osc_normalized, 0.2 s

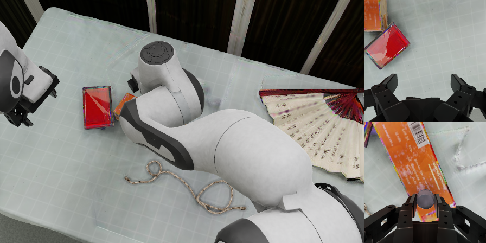R 536 176 90, -2 2 -100, 82 -57 -3, 28. L 418 448 217, 0 -1 -100, -98 20 0, 85. Camera 160 -18 1028, 38 13 -91, 33 -94 0

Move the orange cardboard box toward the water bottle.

[0.001, 0.001, -0.037, 0.000, 0.000, 0.000, 1.00, 0.000, 0.000, 0.000, 0.000, 0.000, 0.000, -1.00]
